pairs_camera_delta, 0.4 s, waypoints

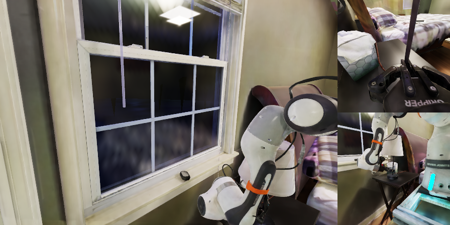R 437 453 755, 91 25 34, 28 24 -93, 11. Camera 680, 1 -98 -20

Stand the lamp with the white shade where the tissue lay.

position x=-18 y=+2 z=-11 rotation rx=-1.8 ry=+3.0 rz=-3.1 grip=-11
